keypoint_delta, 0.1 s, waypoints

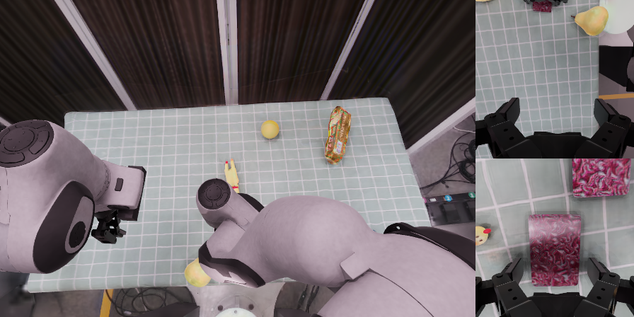R -58 906 162, 0 100 0, -12 0 -99, 75. L -253 620 136, -1 100 -3, -5 -3 -100, 85. Camera 915, -1 92 38, 100 1 0

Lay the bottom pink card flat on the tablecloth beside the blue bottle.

R500499501499499479503499521
